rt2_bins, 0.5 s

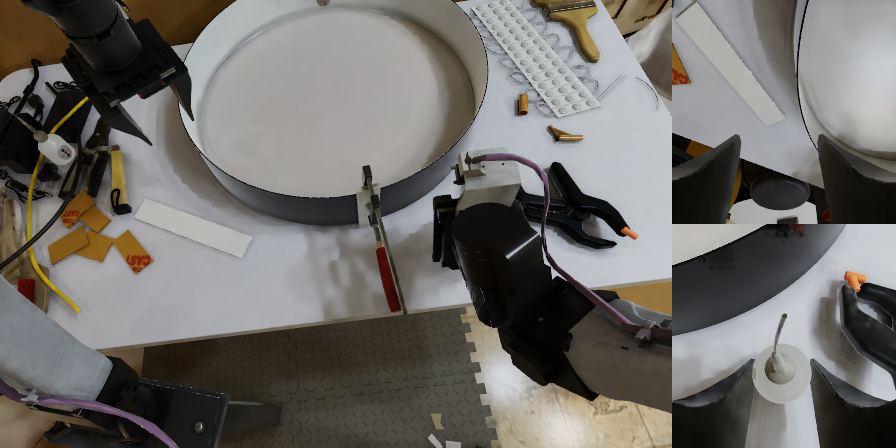R 322 -70 42, 87 23 -44, 26 -97 1, 41. L 346 320 176, 12 15 -98, 74 -68 -1, 59. Camera 58 5 560, 41 16 -90, 18 -98 -9

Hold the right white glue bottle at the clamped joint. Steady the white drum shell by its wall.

0 127 127 128 128 128 128 255 128 128 128 128 128 128 80
